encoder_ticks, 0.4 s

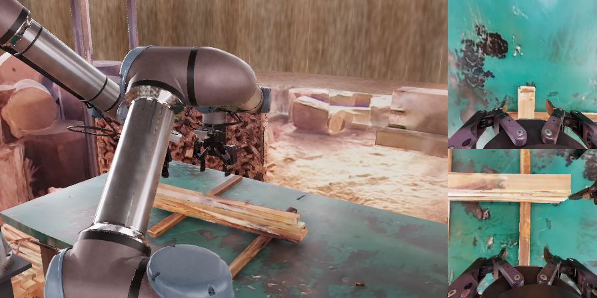R joints 113 -40 57 -106 -90 20, 681 125 74, -1 0 -100, -7 100 0, 88. L joints 69 -78 119 -135 -99 66, 503 217 82, 1 -17 -99, 100 6 0, 88. Camera -405 -634 570, 79 53 -30, 55 -83 0
3334,1593,2695,844,1027,2275,88,2833,1164,3401,510,927,2798,88

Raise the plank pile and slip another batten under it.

3334,1574,2664,892,1027,2275,87,2841,1123,3374,575,926,2805,87
